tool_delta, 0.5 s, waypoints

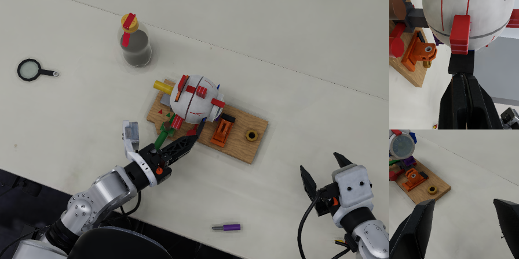R 212 800 151, -33 43 84, 93 1 37, 57. L -5 837 202, 80 15 58, 12 -99 9, 0. Camera 941, 0 97 26, 100 0 0

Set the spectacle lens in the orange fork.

R500501500500500500501 L517508482510501517500
